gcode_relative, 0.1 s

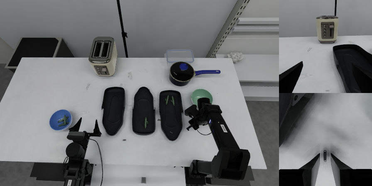R 253 -329 16, -1 0 -100, 54 -84 0, 22. L 244 290 115, 99 -5 -11, -5 -100 1, 88. Camera 22 -22 914, 44 3 -90, 1 -100 -3

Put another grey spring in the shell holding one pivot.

T1 G91 G1 X0.1 Y0.0 Z-0.9 A0.0 B0.0 C0.0 S22.8
